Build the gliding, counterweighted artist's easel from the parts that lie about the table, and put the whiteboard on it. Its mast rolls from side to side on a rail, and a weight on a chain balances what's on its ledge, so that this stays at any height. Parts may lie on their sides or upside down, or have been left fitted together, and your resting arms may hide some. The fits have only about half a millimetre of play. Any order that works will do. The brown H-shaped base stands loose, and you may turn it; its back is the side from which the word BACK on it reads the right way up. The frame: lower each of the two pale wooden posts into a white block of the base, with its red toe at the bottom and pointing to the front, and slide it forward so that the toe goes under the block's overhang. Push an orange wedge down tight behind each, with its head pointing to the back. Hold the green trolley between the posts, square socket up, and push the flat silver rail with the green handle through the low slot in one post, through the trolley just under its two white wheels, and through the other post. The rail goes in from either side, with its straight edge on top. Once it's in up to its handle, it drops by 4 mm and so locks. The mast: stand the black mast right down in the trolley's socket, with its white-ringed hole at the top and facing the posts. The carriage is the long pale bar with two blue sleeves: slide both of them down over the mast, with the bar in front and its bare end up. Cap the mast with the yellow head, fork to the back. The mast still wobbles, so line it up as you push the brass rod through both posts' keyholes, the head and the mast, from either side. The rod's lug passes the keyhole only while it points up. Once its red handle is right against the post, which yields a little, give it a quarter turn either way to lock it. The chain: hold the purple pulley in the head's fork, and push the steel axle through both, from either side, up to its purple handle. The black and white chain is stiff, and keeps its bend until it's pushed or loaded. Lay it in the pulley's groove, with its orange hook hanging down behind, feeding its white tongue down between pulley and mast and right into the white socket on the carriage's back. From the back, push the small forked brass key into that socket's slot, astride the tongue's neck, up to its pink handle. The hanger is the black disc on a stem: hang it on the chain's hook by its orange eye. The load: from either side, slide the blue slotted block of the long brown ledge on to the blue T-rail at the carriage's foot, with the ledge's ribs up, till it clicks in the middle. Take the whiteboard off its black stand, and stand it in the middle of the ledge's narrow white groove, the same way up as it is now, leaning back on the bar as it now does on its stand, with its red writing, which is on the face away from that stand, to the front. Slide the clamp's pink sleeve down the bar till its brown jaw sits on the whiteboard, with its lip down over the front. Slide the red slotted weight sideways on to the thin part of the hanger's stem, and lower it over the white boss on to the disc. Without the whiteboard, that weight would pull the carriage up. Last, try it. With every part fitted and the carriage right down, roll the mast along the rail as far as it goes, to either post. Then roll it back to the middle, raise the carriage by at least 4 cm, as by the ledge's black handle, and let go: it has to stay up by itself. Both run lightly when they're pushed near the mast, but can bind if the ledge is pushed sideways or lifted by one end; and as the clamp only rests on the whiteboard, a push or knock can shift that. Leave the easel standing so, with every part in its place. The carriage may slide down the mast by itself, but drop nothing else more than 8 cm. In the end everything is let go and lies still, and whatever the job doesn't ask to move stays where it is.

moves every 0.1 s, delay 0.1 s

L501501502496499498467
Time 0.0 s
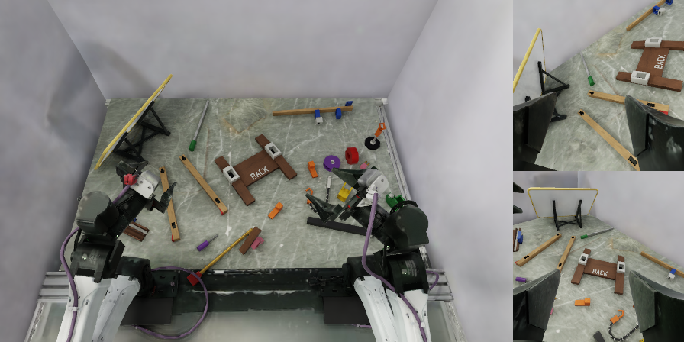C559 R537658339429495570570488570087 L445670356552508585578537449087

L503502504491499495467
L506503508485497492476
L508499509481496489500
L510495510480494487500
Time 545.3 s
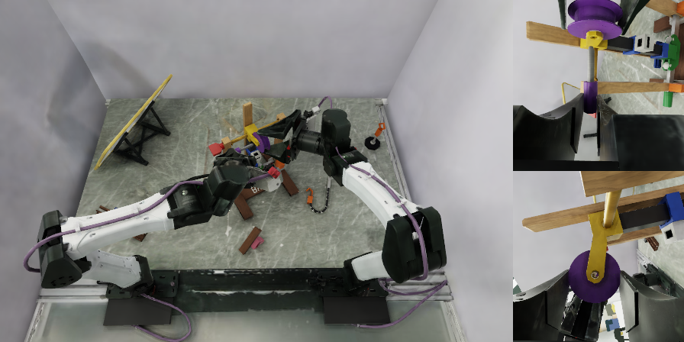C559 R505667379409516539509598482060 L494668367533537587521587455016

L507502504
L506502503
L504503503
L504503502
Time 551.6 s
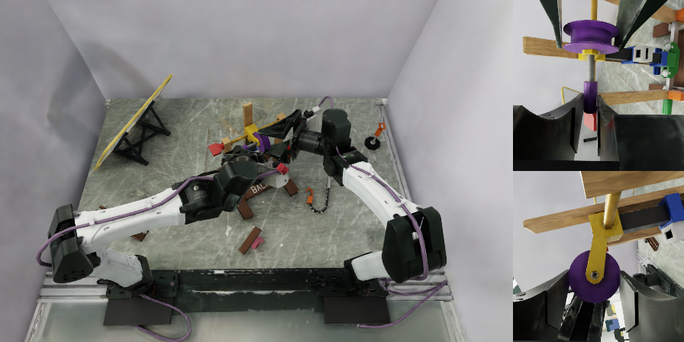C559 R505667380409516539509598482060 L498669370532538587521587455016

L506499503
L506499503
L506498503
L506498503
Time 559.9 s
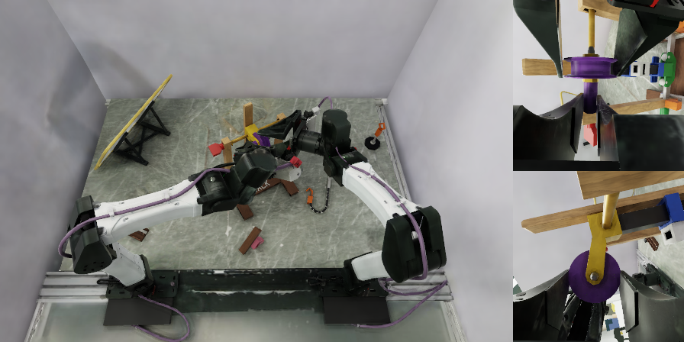C559 R505667379409515538509598482060 L504669373530541586520586453016

L503499501
L503499501
L504499501
L504500501
L503499501
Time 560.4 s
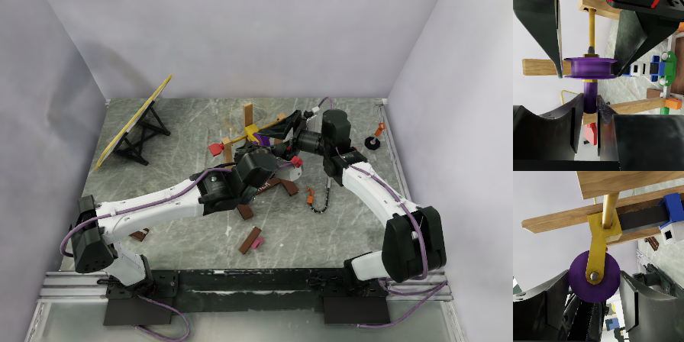C559 R505667379409515538509598482060 L504669373529541587520586453016

L503499501
L503499501
R502499503500503500490 L501501501500499501490
R504498506501504500490 L498502500
R505498507501505500490 L497502500500499502490
R506498509501505500490 L496503499499499503490
R507498511502506500490 L494504499499499503490
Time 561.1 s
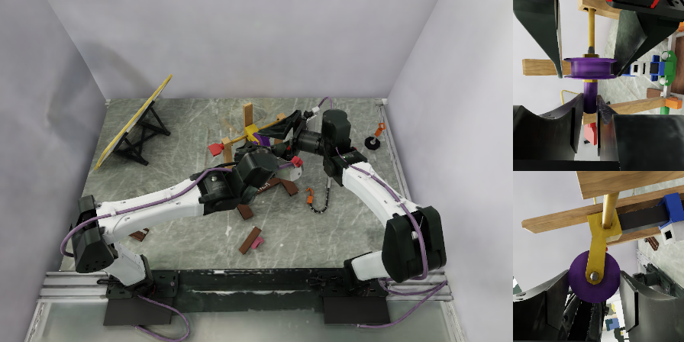C559 R505667379409515538509598482060 L504669373529541587520586453016

R507498511502506500490 L494504499499499503490
R507498510502506500490 L494505499499499503490
R507498510502506500490 L495504499499499503490
R507498511502506500490 L495504499499499503490
R507498511502506500490 L495504499499499503490
R507498510502506500490 L494504499499499503490
R507498510502506500490 L494504499499499503490
R507498511501506500490 L495504499499499503490
R507497511501506500490 L495504499499499503490
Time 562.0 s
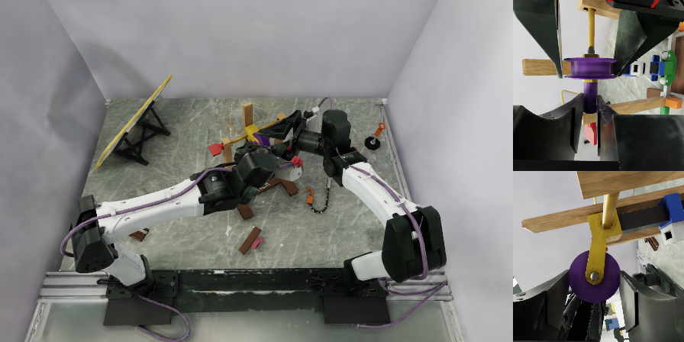C559 R505667379409515538509598482060 L504669373529541586519586453016

R507497510501506500490 L495504499499499503490
R507497511501506500490 L495504499499499503490
R507497511501506500490 L495504499499499503490
R507497511501506500490 L495504499499499503490
R507498511501506500490 L495504499499499503490
R507498511501506500490 L495504499499499503490
R507498510501506500490 L495504499499499503490
R507498511501506500490 L495504499500499503490
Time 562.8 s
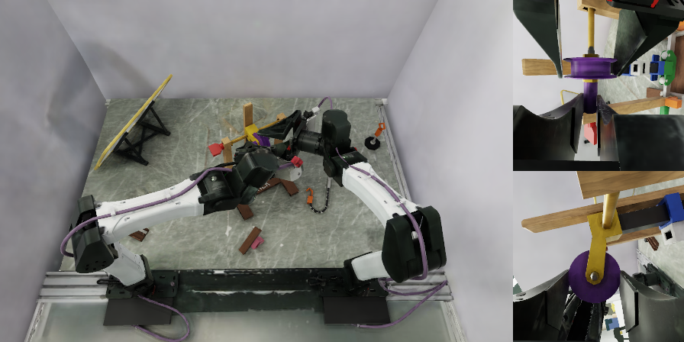C559 R505667379409515538509598482060 L504669373529542586519586452016

R507498511501506500490 L495504499500499503490
R507498511501506500490 L495504499500499503490
R507498511501506500490 L495504500500499503490
R507498511501506500490 L495504500500499503490
R506498510501506500490 L495504499500499503490
R506498510502506500490 L495504499500499503490
R505498509502505499490 L495504499500499503490
R505498509502505499490 L495504500500499503490
R504498507501504500523 L496503500500499502521
R503499504501503500523 L498502500500499501521
R503499504501503500522 L498502500500500501519
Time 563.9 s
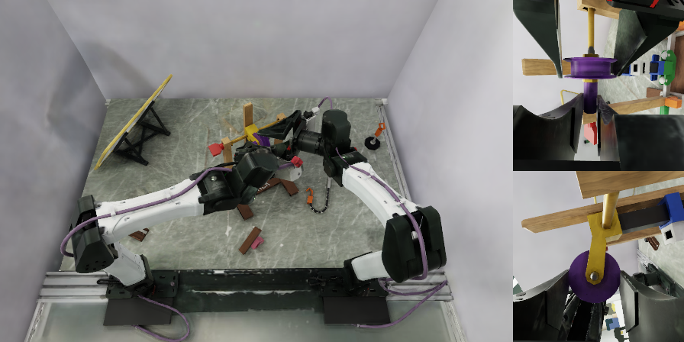C559 R505667379408515537508598482079 L504669373528542586519586452034

R504499506501504499500 L498502500
R505500508501505499500 L498502500
R505500509501505499500 L498502500
R505500509501506499500 L498502500
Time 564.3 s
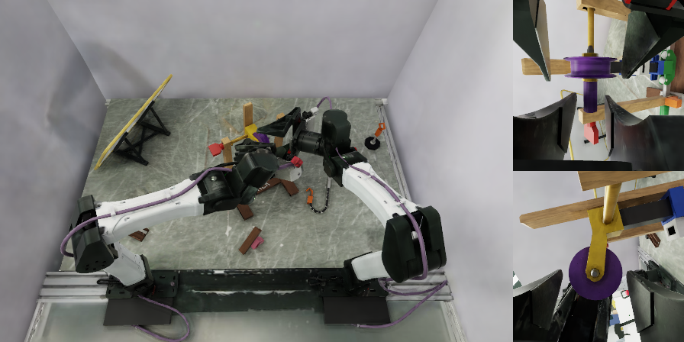C559 R504667378408514536508598482082 L504669373528542586519586452036

R505500510501506499500 L498502500
R505500510501506499500 L498502500
R505500510501506499500 L498502500
R505500510501506499500 L498502500
R505500510501506499500 L498502500
R505500510501506499500
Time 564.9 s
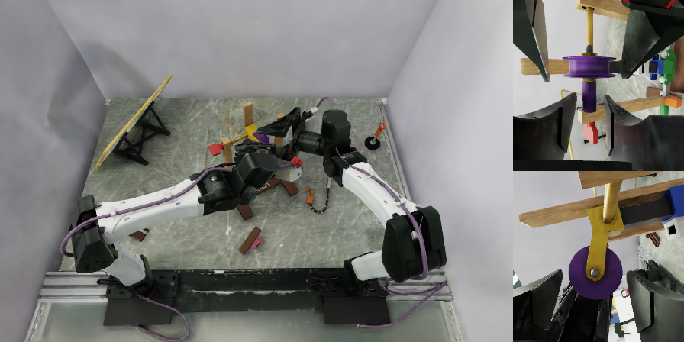C559 R504666378408514535508598482082 L504670372528542586519586452036

R505500510501506499500
R505500510501506499500 L499497500
R504500509501505499500 L499497500
R503500507501504499500 L500497500
